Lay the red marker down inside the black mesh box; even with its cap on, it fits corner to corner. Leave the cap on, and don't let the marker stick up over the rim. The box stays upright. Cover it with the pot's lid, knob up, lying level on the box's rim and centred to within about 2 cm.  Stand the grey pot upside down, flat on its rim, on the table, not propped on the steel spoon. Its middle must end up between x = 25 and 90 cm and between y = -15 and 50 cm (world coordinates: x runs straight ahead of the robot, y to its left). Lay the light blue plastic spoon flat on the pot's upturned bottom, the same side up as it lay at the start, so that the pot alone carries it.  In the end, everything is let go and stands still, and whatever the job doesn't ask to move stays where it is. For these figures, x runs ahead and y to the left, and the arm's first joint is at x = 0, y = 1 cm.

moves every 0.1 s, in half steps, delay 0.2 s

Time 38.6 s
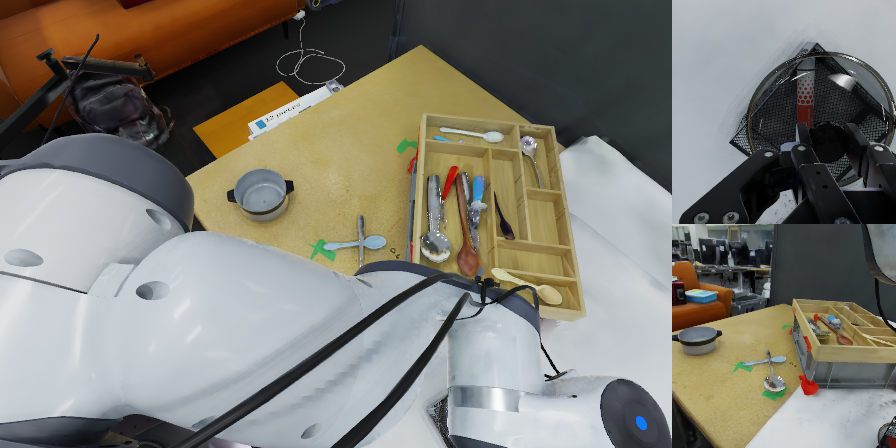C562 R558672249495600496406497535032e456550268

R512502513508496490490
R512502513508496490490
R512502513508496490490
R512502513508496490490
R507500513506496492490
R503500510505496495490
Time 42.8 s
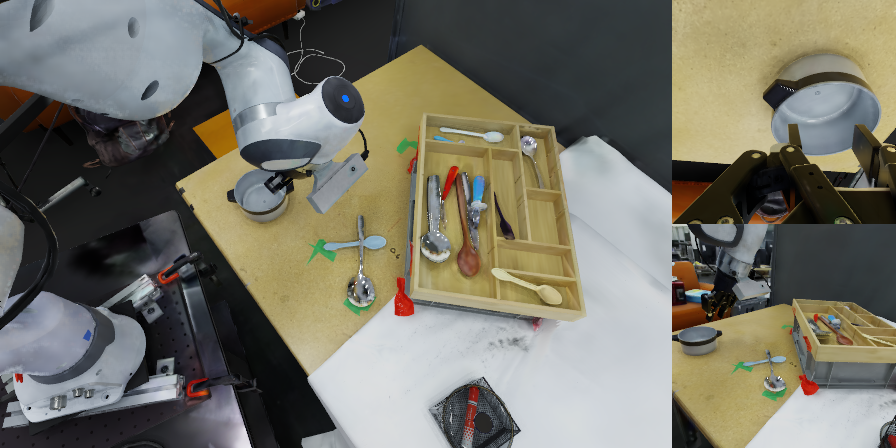C562 R466665373462589525440496420044e429525295

R494550547509492504500
R504530522504496501500
R512512513
R516500512
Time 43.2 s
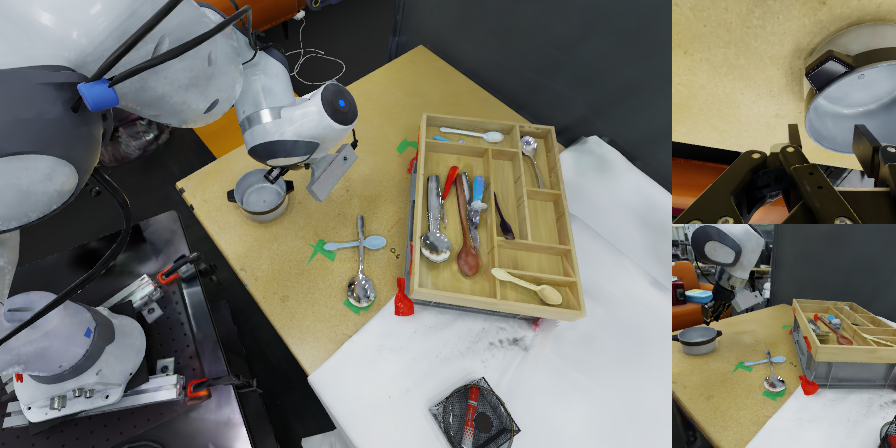C562 R461674382458587528444499417044e438532299

R518494512
R515494510
R513496509
R508500506
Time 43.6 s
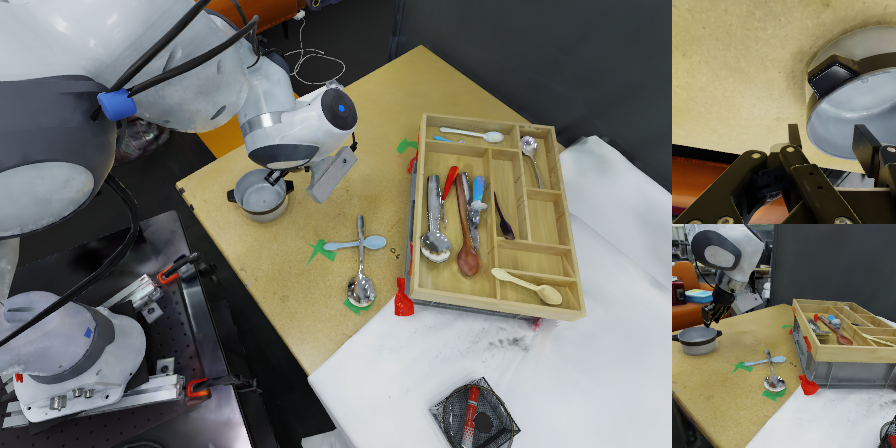C562 R463674383459587528444500417044e439533299

hold
R498504501
R496502499
R497502497
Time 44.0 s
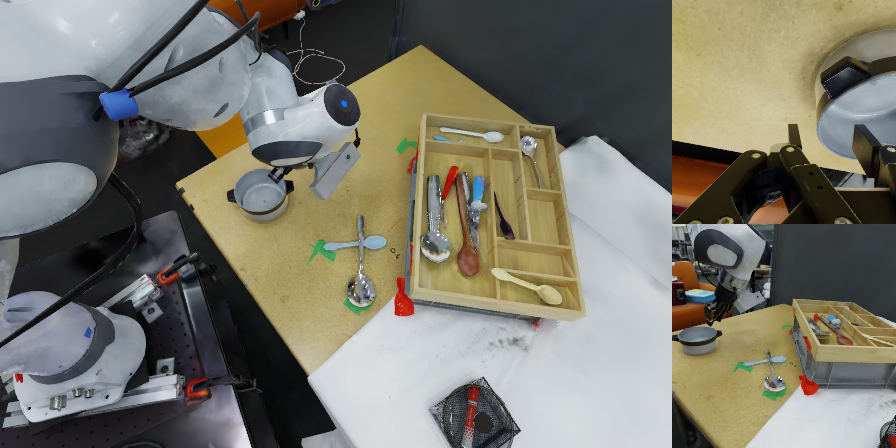C562 R464674384459587528444501417044e439533299

R501500496
R501500496
hold
hold
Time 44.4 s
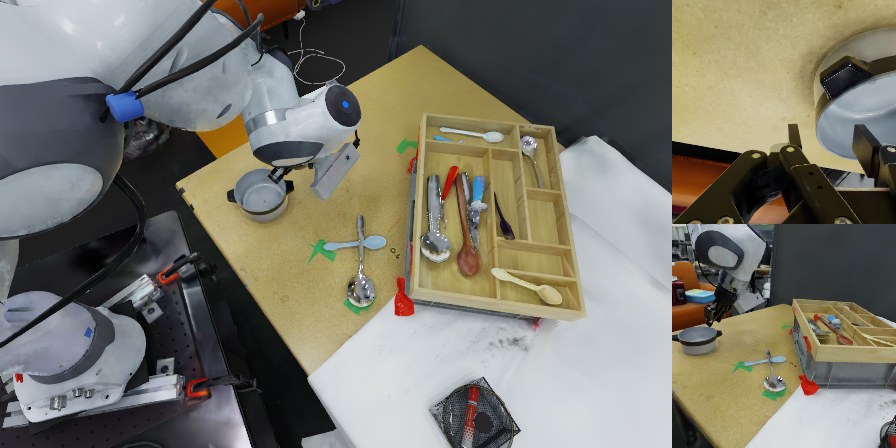C562 R463674384459587528445500417044e439534299

hold
hold
R499512511
R497524521
R489544528
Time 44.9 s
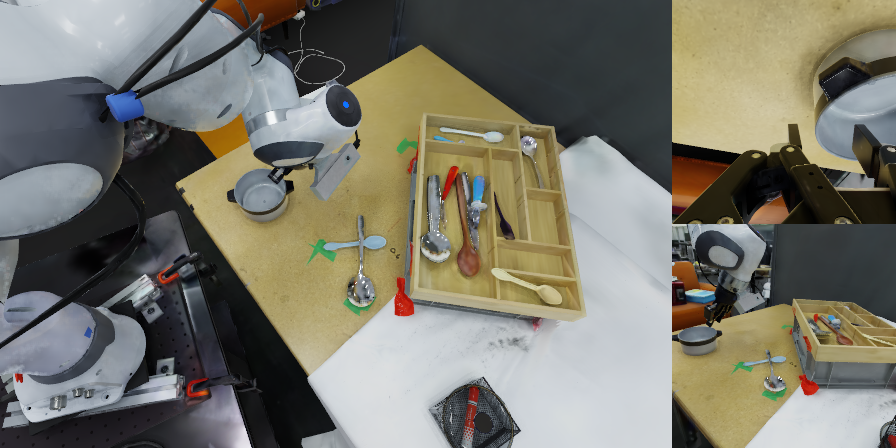C562 R463674384458587528444500417044e440534300

R479562530
R476562521
R475558509
R488538503
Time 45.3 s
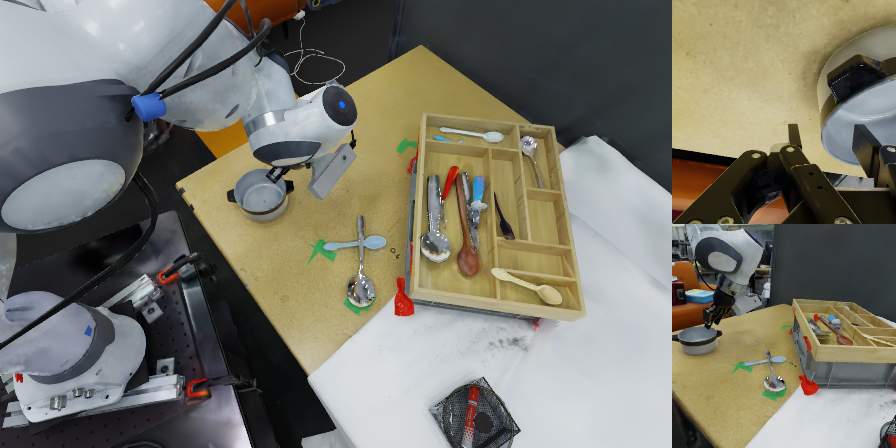C562 R460680387458587526445499416044e442537302

R498522499
R503510497
R504504499
R504502499501500496460
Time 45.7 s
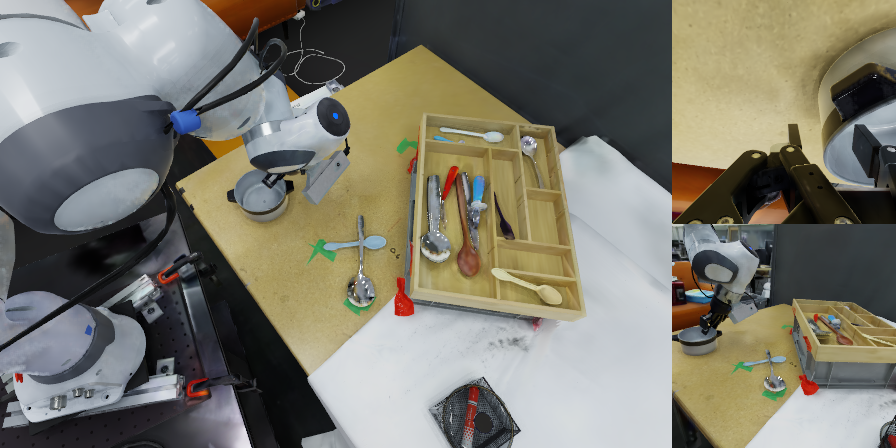C562 R458684387457586527445498417044e444540303

R504502499501500496460
R501502498501500498460
R499502498501500498470
R497502497501500498480
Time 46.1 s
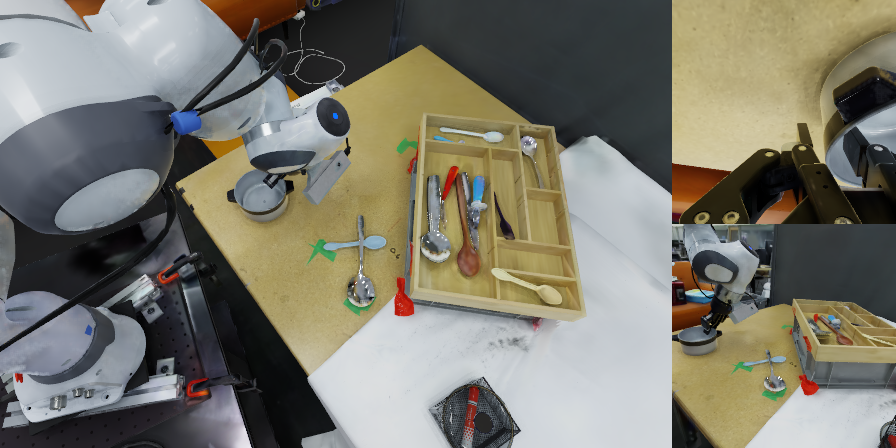C562 R459684387458587527444499417021e444540303

R495500497502500499490
R489486488502500499495
R484474479500500500495
R486442479494502500495
